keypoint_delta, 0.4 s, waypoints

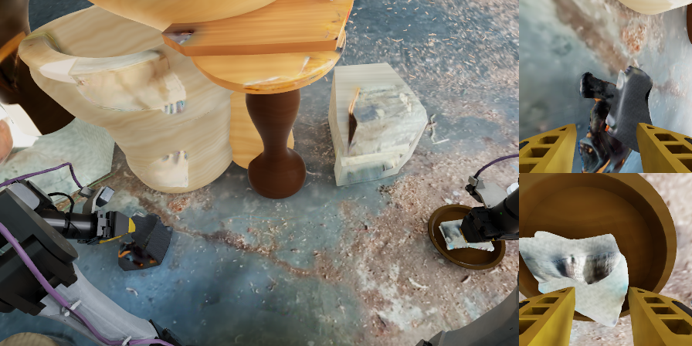R 445 663 255, -1 100 0, 100 1 6, 43. L -385 654 293, 57 79 23, 82 -58 -4, 49. Camera 712, -6 82 56, 100 8 0

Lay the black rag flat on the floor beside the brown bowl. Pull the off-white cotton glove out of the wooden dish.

R500500500504500500496500500 L505499509498503487505498492
